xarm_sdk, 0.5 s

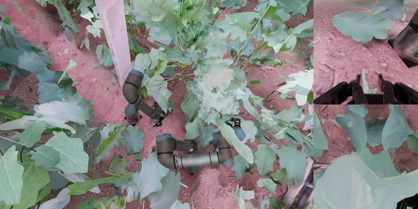R 374 -428 434, 50 -1 -86, 0 100 -1, 88. L 75 163 19, -61 24 -75, 30 95 6, 44. Camera -280 -187 1758, 29 24 -92, 64 -77 0
right.set_servo_cartesian([373.9, -428.1, 434.3, -179.5, 30.3, -179.6])
right.set_gripper_position(850)
left.set_servo_cartesian([75.1, 163.5, 19.1, 175.1, -41.0, 166.0])
left.set_gripper_position(427)

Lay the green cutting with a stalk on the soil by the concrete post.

left.set_servo_cartesian([75.3, 162.2, 21.7, 175.2, -40.9, 165.8])
left.set_gripper_position(411)
